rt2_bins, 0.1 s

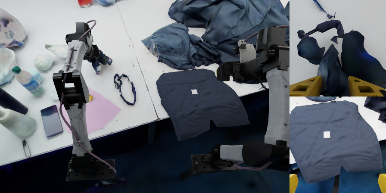R 276 -318 308, 45 2 -89, 0 -100 -2, 94. L 586 302 112, 46 3 -89, 15 -99 5, 31. Camera -105 46 849, 49 -3 -87, -5 -100 0

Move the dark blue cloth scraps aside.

0 128 128 128 128 128 128 0 128 128 127 127 129 128 92
